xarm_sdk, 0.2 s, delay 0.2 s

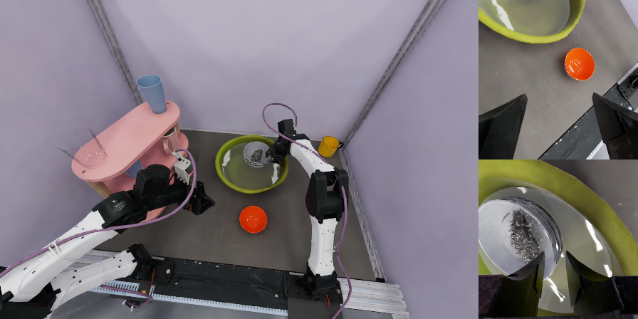R 512 -147 100, 49 14 -86, -45 -80 -39, 28. L 204 103 239, 59 -64 -49, -54 -76 35, 88. Camera -87 -35 827, 62 4 -79, 9 -100 2
right.set_servo_cartesian([512.0, -147.3, 99.6, -155.3, -19.4, -37.9])
right.set_gripper_position(269)
left.set_servo_cartesian([204.5, 102.7, 239.0, 144.1, -53.0, -5.4])
left.set_gripper_position(843)

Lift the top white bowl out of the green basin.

right.set_servo_cartesian([511.6, -147.4, 97.8, -155.4, -19.3, -37.9])
right.set_gripper_position(231)
left.set_servo_cartesian([204.5, 102.7, 239.1, 144.1, -53.0, -5.4])
